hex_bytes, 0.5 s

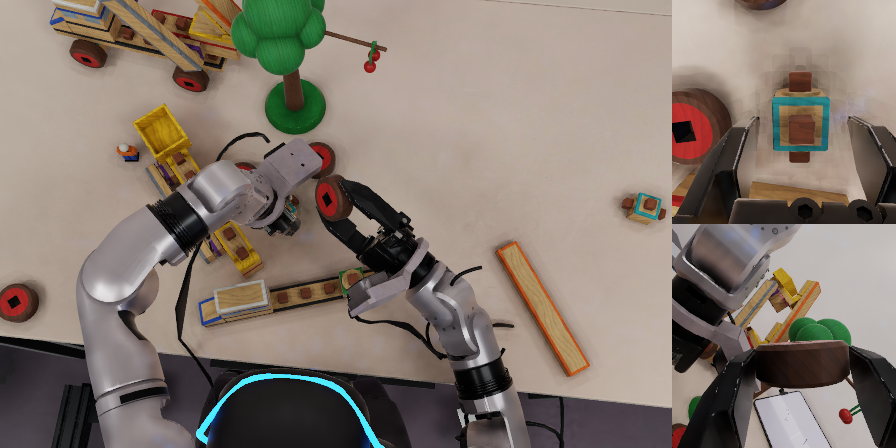R 0 724 229, -76 -26 59, 47 -86 22, 52. L -75 884 266, 21 96 18, 67 -1 -74, 53. Camera 917, 0 96 27, 100 0 0

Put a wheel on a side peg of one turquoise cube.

800800800800800800DE18057FF8808008008006D7
